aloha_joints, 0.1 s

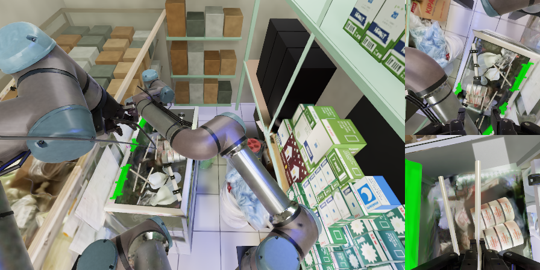R joints -50 -155 -31 -84 89 234, 755 202 48, 0 0 -100, -22 -98 0, 6. L joints -61 -47 -99 -108 73 11, 279 171 483, 37 -13 -92, -24 94 -24, 36. Camera -110 -31 894, 66 -2 -75, -2 -100 1
[-1.071, -0.817, -1.734, -1.888, 1.272, 0.186, 0.42, -0.865, -2.703, -0.545, -1.463, 1.559, 4.077, 0.07]

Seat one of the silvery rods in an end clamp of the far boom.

[-1.071, -0.817, -1.734, -1.888, 1.272, 0.186, 0.41, -0.865, -2.704, -0.542, -1.464, 1.559, 4.077, 0.00]
